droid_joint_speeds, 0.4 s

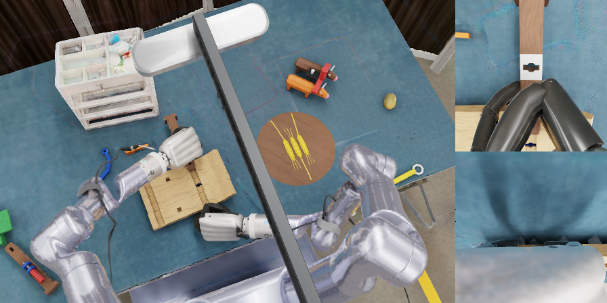R joints 45 -109 -11 -80 -91 60 -92, 277 0 22, 59 3 -81, -5 100 0, 35, tips -14 95 116, -32 120 142, -31 74 86, -43 74 67, -58 71 57. L joints -71 -104 7 -45 103 48 19, 457 9 46, 18 -1 -98, 6 -100 2, 23, tips 19 96 115, 44 113 140, 34 77 77, 47 83 63, 62 81 51. Camera -24 59 1262, 33 -12 -94, -35 -94 0

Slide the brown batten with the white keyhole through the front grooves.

[0.00, 0.00, 0.00, 0.00, 0.00, 0.00, 0.00, 0.67, 0.000, 0.000, 0.000, 0.000, 0.000, 0.000, 0.000, 0.000, 0.000, 0.000, 0.000, 0.000, 0.000, 0.000, 0.000, 0.04, 0.08, -0.07, -0.25, -0.08, -0.08, 0.22, 1.00, 0.000, 0.000, 0.000, 0.000, 0.000, 0.000, 0.000, 0.000, 0.000, 0.000, 0.000, 0.000, 0.000, 0.000, 0.000]
